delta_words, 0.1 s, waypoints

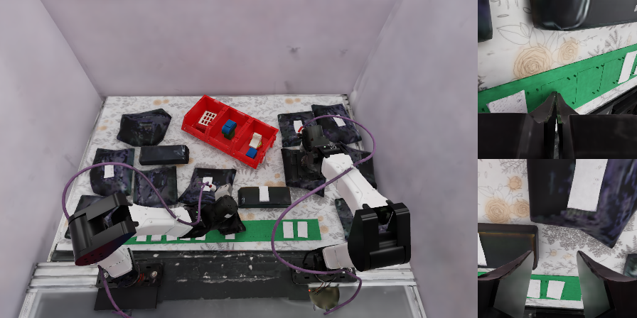R 218 814 419, -5 92 38, 100 3 6, 48. L 14 895 271, 54 77 34, 82 -58 2, 0. Camera 912, 0 85 52, 100 0 0

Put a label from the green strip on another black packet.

R left 36 near 88 cw 2 tipleft 2 close 1 L left 6 down 7 near 2 tipnear 1 tipleft 2
